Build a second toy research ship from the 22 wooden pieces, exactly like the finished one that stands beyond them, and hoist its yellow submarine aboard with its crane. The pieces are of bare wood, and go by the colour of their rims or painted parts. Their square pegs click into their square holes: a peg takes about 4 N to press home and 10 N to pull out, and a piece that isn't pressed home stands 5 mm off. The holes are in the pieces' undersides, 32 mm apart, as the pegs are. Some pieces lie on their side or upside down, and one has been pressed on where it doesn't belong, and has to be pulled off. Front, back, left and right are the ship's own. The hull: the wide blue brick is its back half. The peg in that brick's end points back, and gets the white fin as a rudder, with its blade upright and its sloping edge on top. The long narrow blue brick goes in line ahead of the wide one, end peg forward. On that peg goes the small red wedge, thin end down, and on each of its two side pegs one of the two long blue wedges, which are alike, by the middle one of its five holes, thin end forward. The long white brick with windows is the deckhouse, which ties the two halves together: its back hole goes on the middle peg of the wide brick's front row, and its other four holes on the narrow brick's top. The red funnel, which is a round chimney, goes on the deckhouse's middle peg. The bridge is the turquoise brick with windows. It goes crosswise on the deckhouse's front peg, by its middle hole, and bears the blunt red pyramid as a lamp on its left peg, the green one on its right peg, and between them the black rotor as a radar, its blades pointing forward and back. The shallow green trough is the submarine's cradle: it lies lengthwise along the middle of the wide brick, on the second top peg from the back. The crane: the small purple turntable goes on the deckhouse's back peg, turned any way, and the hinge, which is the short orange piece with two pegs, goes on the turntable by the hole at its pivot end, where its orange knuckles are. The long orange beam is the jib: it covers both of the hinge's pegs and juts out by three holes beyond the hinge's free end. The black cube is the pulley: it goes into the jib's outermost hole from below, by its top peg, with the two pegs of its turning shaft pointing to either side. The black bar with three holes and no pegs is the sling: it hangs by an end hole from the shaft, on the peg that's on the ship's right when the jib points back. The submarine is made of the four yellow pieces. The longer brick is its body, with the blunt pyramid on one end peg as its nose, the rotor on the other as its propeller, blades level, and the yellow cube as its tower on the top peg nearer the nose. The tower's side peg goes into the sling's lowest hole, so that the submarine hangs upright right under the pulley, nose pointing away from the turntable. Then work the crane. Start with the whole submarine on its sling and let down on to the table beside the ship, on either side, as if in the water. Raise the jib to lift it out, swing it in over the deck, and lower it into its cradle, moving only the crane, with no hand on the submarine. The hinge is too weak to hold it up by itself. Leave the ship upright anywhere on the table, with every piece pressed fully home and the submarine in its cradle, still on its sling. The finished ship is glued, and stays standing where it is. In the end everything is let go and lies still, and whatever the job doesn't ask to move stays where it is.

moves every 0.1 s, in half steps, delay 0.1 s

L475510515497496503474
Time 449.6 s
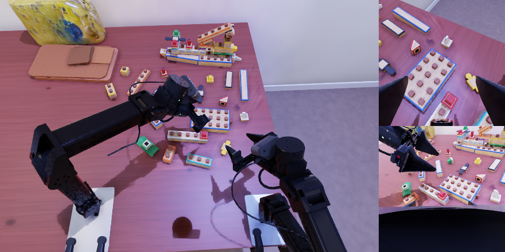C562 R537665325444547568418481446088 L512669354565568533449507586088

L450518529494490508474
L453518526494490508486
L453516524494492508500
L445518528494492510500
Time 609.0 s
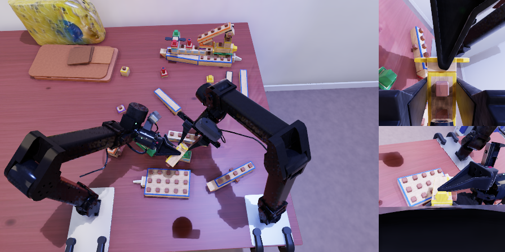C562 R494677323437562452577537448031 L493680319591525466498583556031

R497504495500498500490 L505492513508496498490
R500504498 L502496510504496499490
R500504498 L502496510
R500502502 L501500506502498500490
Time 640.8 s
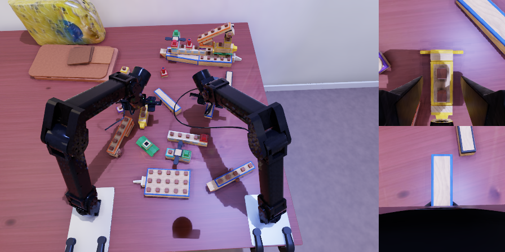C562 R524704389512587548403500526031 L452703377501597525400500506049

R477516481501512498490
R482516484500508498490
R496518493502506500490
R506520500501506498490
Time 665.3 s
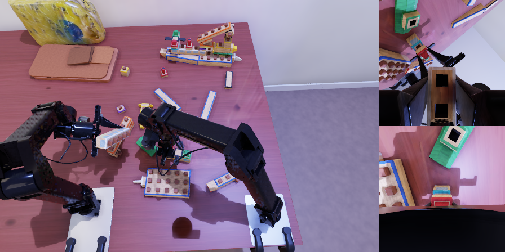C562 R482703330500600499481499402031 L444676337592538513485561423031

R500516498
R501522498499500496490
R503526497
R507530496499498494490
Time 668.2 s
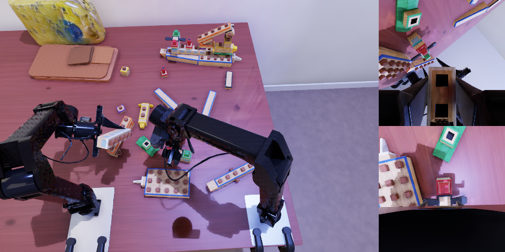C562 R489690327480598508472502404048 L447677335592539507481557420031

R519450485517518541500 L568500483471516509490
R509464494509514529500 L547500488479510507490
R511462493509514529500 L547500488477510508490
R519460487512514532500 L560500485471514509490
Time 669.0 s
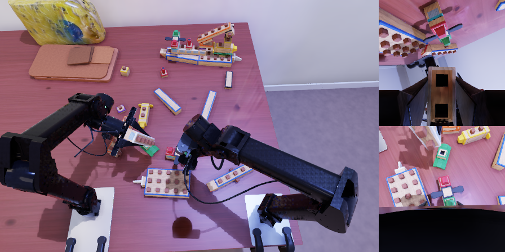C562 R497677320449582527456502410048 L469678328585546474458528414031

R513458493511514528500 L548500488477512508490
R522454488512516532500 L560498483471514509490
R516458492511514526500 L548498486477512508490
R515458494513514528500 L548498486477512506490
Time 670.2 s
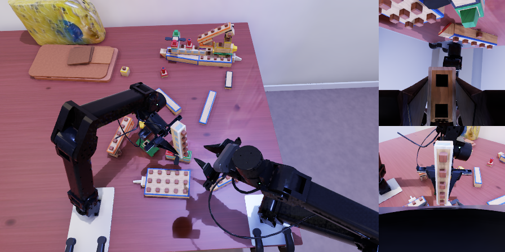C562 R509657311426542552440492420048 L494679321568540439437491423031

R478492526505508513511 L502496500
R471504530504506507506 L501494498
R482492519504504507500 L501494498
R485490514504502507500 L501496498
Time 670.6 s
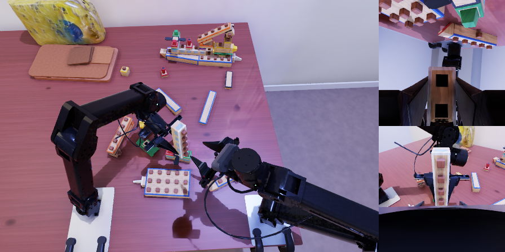C562 R505659315426539555437491422059 L494679321569540439437491423031

R485492514503500505500
R485494514503500505500
R486494512503502505500
R488492511504502507500
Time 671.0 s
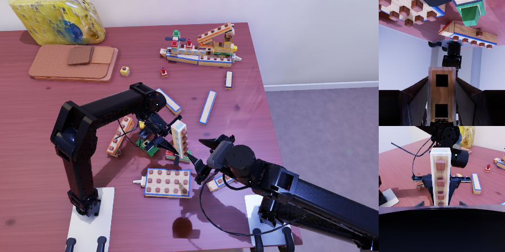C562 R502660317426539555438491422059 L494679321569539439437490423031

R488492511504502507500
R488492511503500505500
R490492511
R494490508503500505500
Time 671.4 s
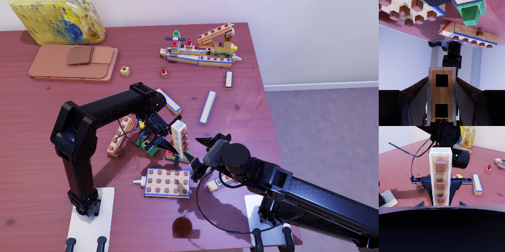C562 R500661318426539555438491422059 L494679321569539439437490423031

R497486505503502505500
R500488502503502505500
R500488502503502505500
R500488502501502506500
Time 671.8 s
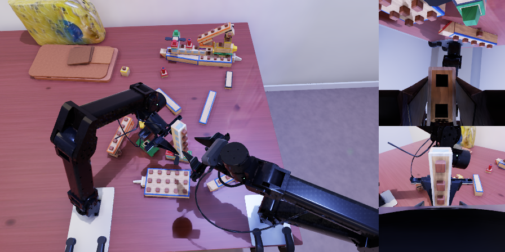C562 R500661319426539555438491422059 L494679321569539439437490423031

R500488502501502506500
R500490502
R500494502
hold
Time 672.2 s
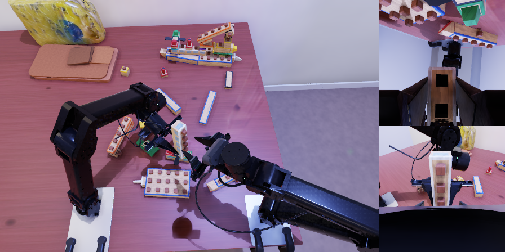C562 R500660319425537555438490422059 L494679321569539439437490423031

hold
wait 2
R486506510
R475510517502500500500
R475510515
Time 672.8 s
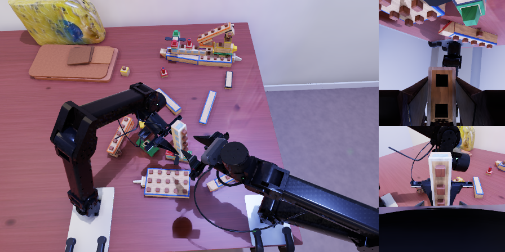C562 R498661320426537556437490423059 L494679321569539439437490423031

R481506513
R483506513
R485506512
R486504512
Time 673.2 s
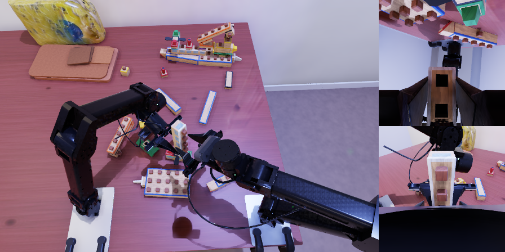C562 R494662323426537556437490423059 L494679321569539439437490423031

R490502509
R489502507
R487500507
R487502507
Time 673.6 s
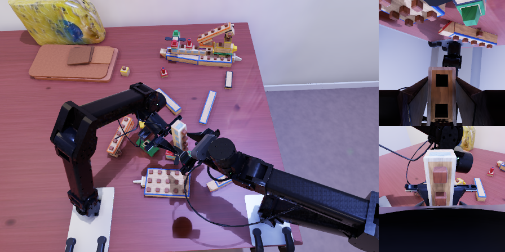C562 R492664324426537556437491423059 L494679321569539439437490423031

R493498504
R496496501
R498496500502498500460
R498496500502498500460
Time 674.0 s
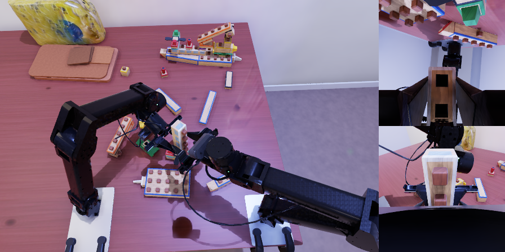C562 R492664325426537557437491423045 L494679321569539439437490423031

R498498500502498500460
R498498500500498500469
R498498500500500500469
R500498500500500500469
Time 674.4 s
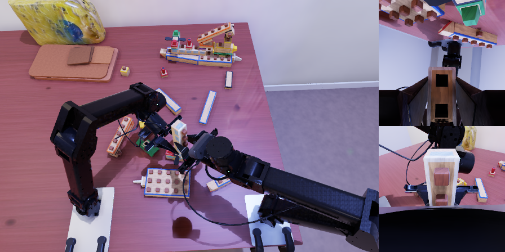C562 R491664325426537556437491423031 L494679321569539439437490423031

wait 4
L500500500500500500521
L498500500500500500521
L498500500500500500517
hold
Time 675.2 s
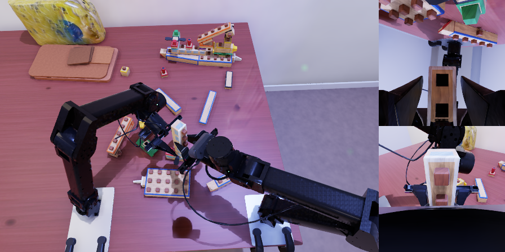C562 R491664325426537556437491423031 L494678321569539439437490423051

hold
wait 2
L482492517502502501500
L463482532504502501500
L461488533518508498500
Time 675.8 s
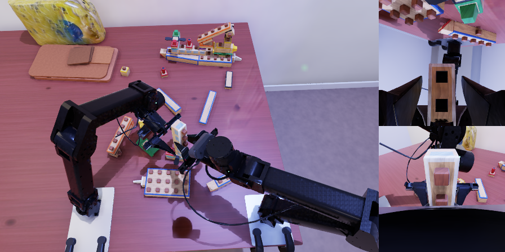C562 R492664325426537556437491423031 L491676324570539440438492422051

L470498522532516494500
L480506518537522493500
L481512521539522492500
R508504500494506500490 L479516524539524492511
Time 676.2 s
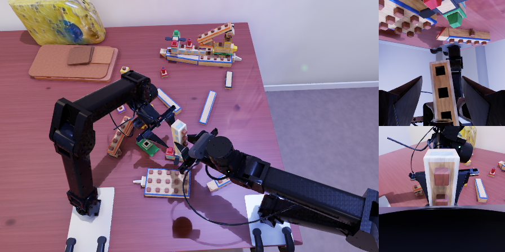C562 R492664325426537556437491423031 L487676328565548442430511430051

R516510498486512501490 L482520525540524494511
R528518497476522502490 L482520525538526495506
R538522496469528502490 L482520525538528495500
R543524497465532501490 L482520525536528495500
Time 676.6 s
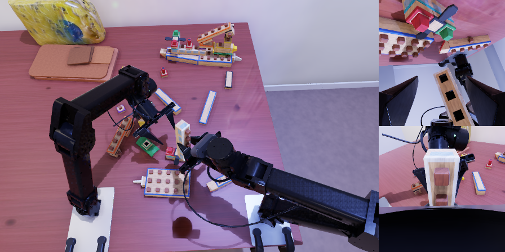C562 R496666324431543558430481431031 L483678333559559445421529446061

R542526496465532501490 L482520525536528495500
R544528495465532501490 L482520527536530495500
R547530496465534501490 L483520529536532497500
R545528497465534501490 L485520529534532497500
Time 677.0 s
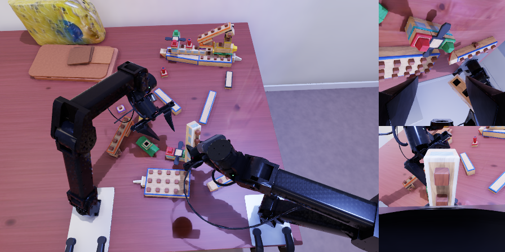C562 R503670322442556559419468451031 L480681337551569449414541469061

R547528496467534500490 L485520529534534497500
R546526495468534502490 L485518529532534498500
R546526495467534500490 L487518528532536498500
R547526496467534500490 L489518530532536498500
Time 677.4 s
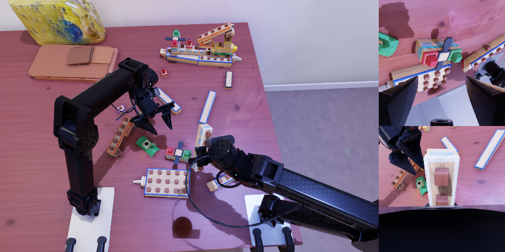C562 R511674321453567557412459475031 L477683342543578454411546496061

R546528493465532501490 L491518529531538498500
R545528491465532501490 L493518531531538498500
R543528489465532501490 L493516531529538499500
R545528491465532501490 L494516533529538499500
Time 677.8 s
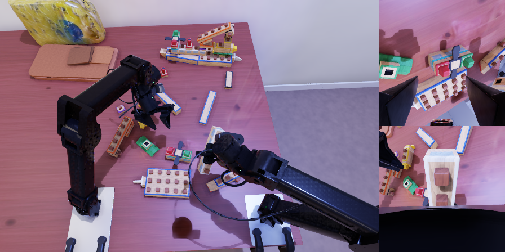C562 R518678320462578550410456502031 L475686346533585459414545524061

R545528489465532501490 L496516532527540499500
R545526489465532499490 L498516533527540501500
R544526487465530499490 L498516533527540501500
R544526487465530499490 L498514533525542502500
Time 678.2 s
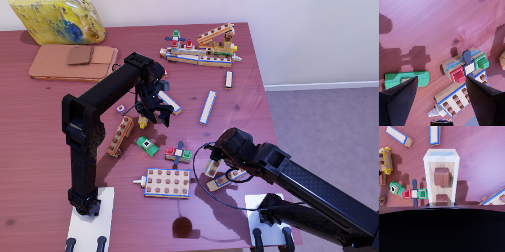C562 R526682319470587539414458529031 L474688351524591466423539550061

R544526485465530501490 L501514535525542502500
R544526485465530501490 L503514534524542504500
R544526485465530499490 L503512536524542504500
R544526485465530499490 L505514536522542505500
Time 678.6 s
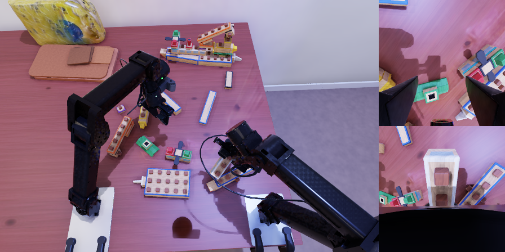C562 R533686317475594525422466553031 L474689356514596474438529573061

R543524483465530499490 L505514536520542505500
R543524481465530501490 L505512536520542505500
R541524481463528501490 L505512536520542505500
R540524480463528499490 L507512535520542507500
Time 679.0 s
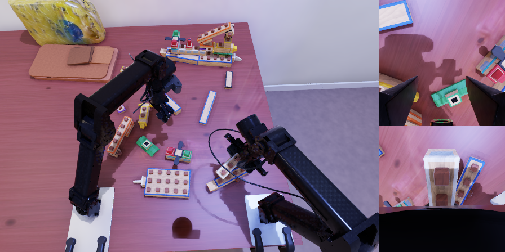C562 R541690316477597510435478573031 L474691362505598483459518589061

R542524477463528499490 L507512537518542508500
R536524479465528501490 L507512537518542508500
R530526480465526501490 L507512537517542508500
R518536481473518501490 L509512537517544510500
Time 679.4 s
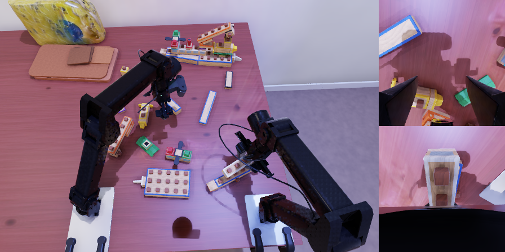C562 R547694315477597495450493587031 L474692367496600493483506598061

R510544481482510501490 L507514537517544510500
R505528486490504501490 L507512537516542513500
R503510489494502500490 L508512539516542513500
R501502489494502500490 L509512537514542515500
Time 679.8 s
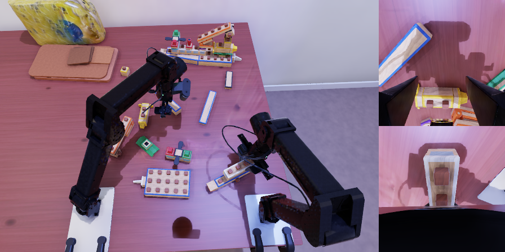C562 R548699315476597490454497589031 L475694373488599504510497599061

R503502487493502498490 L510512539514542515500
R503502487493502498490 L510514539512540515500
R503502487493502498490 L508514539512540515500
R503502489 L508512539513540517500
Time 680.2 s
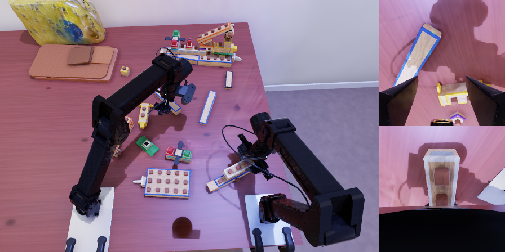C562 R548699314476597489454499589031 L475696379480597515535493593061

R502502493 L510510539513540519500
R501502496 L510512539512540522500
L510514539510540522500
L507514537510538522500
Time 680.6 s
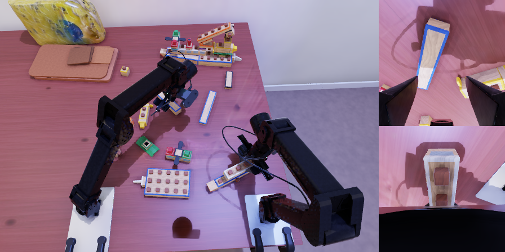C562 R548699313477596488455500589031 L476697385473593526559494581061

L507512535509534520500
L507510527506524515500
L504516517502516510500
L501518514502510508500
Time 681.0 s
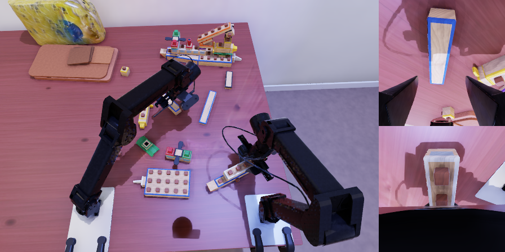C562 R548699313477596488455500589031 L476698390469589534571498570061

L501520512501508506500
L499522513503506505500
L499522513501506506500
L499518513503506503500
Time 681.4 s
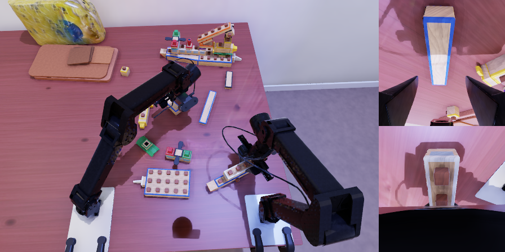C562 R548699313477596488455500589031 L475701391467587536574500567061

L501512510
L501506506
L503500505
L503500505
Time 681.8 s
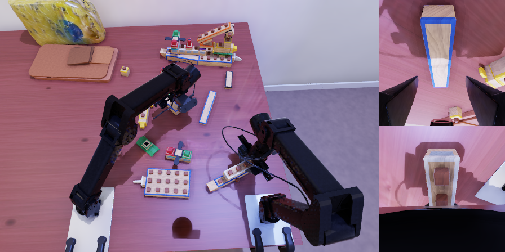C562 R548699313477596488455500589031 L475702392467587537576501566061

L503500505
L503500503
hold
hold
hold
